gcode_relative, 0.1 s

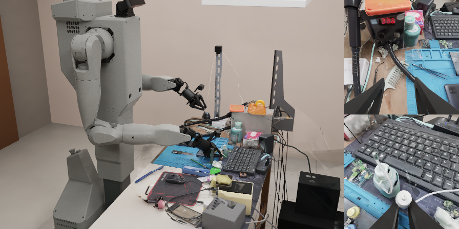R 596 25 27, 72 39 -58, 47 -88 -1, 13. L 418 333 165, 81 -3 -58, -3 -100 0, 44. Camera 975 -1712 894, -33 88 -34, 94 35 0

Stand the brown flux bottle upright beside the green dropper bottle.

T1 G91 G1 X-0.3 Y1.0 Z0.4 A0.3 B-0.3 C0.1 S32.3
T2 G91 G1 X0.0 Y0.0 Z0.0 A0.0 B0.0 C0.0 S43.5
